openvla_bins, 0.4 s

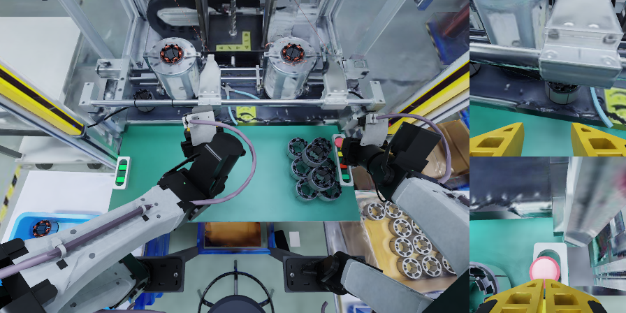R 319 -39 600, -3 -41 91, 100 2 5, 0. L -77 -74 539, -16 -71 68, 98 -17 5, 33. Camera 591, 0 -34 -94

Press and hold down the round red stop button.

126 129 147 127 128 128 0 152 129 153 142 122 126 88
